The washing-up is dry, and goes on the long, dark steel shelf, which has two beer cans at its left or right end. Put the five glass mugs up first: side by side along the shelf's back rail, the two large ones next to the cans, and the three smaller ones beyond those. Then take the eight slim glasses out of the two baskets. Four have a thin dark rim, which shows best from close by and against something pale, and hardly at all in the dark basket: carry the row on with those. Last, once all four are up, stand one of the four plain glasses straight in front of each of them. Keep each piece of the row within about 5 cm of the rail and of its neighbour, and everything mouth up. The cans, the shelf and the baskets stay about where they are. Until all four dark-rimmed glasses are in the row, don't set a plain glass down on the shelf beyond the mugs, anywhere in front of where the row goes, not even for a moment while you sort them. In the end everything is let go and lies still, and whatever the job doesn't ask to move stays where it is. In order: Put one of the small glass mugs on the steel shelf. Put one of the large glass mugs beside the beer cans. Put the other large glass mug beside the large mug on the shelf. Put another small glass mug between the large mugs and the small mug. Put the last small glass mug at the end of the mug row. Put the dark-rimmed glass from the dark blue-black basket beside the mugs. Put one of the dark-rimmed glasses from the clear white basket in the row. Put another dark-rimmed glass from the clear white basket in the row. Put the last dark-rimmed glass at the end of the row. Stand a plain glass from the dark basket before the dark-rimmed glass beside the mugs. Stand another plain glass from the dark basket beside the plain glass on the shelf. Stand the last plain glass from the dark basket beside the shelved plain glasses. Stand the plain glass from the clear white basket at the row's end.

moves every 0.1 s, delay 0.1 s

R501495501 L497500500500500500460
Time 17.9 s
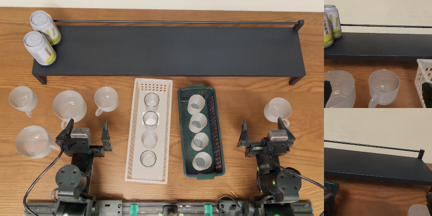C573 R576682299499505600599487501092 L454689300504512599600499496092

R501491501 L495501500500500500460
R507488507498499500500 L487503501497498500479
R511480512498498500500 L481505501494498500500
R515483519493495501500 L474505501486494500500
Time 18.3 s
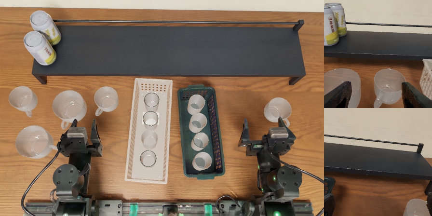C573 R579684300502511599599487499092 L450691301499515599600498501051

R513489523488490501500 L472499501482493500500
R515499527482486500500 L470489503481490500500
R515501529481483500500 L466486504481488500500
R517503529480482498500 L464488504480486499500
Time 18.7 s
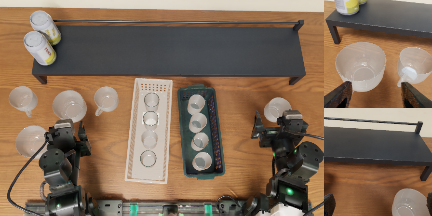C573 R589689307500534594600493502092 L440697300488543590599497514051

R520505528479481496500 L459489504479484498500
R526507526480482494500 L457489504480483497500
R532506525482482491500 L455489504480482497500
R535510518483483490500 L457493502482483496500
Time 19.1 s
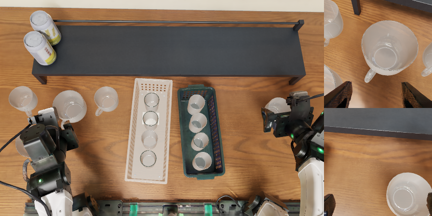C573 R597699313485565574599503517092 L429701300480571568595497531051

R537514513483484489500 L459495500483483496500
R532516505489487489500 L468501494488486497500
R528518499495490489500 L475506490492488498500
R517513494499493492500 L485505489497492500500
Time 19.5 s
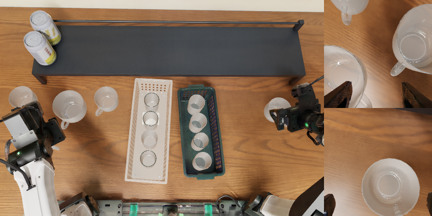C573 R606708314479581555596506528092 L419705297477586546589500545051

R509508495501495494500 L492502492500495501500
R504503498501496497500 L496500495501497502500
R502502498501498498500 L496499496502497502500
R502500500 L495496499502497502500
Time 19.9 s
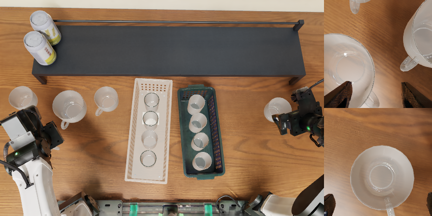C573 R608711312481583553595502532092 L418707295477588542588500548051

L494494500503498502500
R502500500 L494494500503498502500
R502499501 L495494501503498502500
L497496501
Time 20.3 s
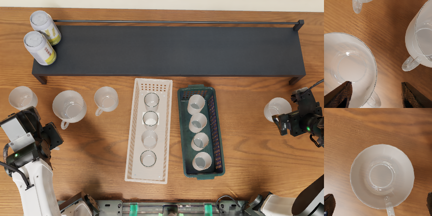C573 R609711312481583553594501533092 L417707294476587543587500549051

L498498500
hold
hold
hold
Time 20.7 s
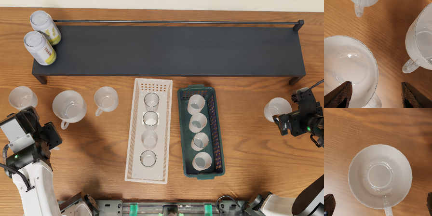C573 R609711312481583553594500533092 L417706295475586544587500549051

hold
R499504502 L498504502
R497508505 L496507504
R493518508499499502500 L494518506498500499500
R489527511497498503500 L494528507496500498500
R487529510496499504500 L495531506496501497500
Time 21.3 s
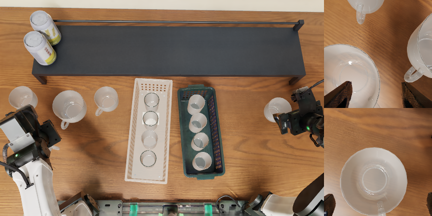C573 R610713315483582555594497534092 L415708297473585546587500550051

R487526509497500503500 L497528505496501498500
R491520507497501502500 L498522505497501498500
R492518505497501502500 L499520505497501498500
R494516504497501502500 L500516504498501499487
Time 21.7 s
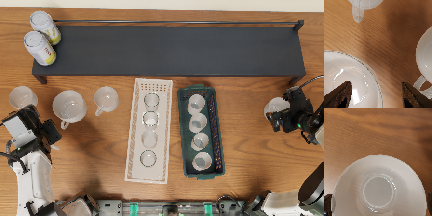C573 R607720318480582554593499536092 L412716300474586544586500550051

R494515504497501502500 L501515503498501499487
R494511502497501502470 L502511501498501499460
R495507501497501501470 L502508500497501498461
R498503500498502501485 L503505500498501499483
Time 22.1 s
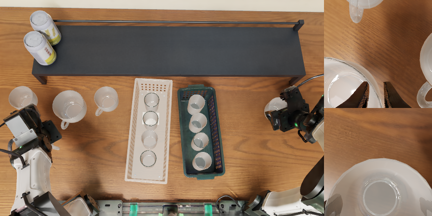C573 R607723319480582554593500535078 L412719301474586544586500551017

R501502499498503500484 L503504500498502499492
R501500501498502500484 L503503500498502499492
R502497503 L503502500499502499492
R503491507 L501499503
R504485511 L499495505
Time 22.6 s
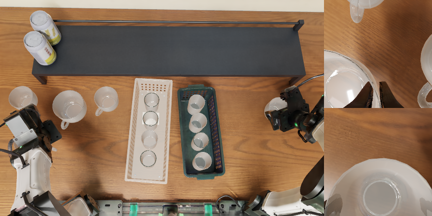C573 R607723319480582554594500535079 L411719301473586544586501551009

R503478517 L498487509
R500471524502499499490 L497478514
R496469529504497499490 L500470524501505501492
R494470531504497499490 L502463535504508502492
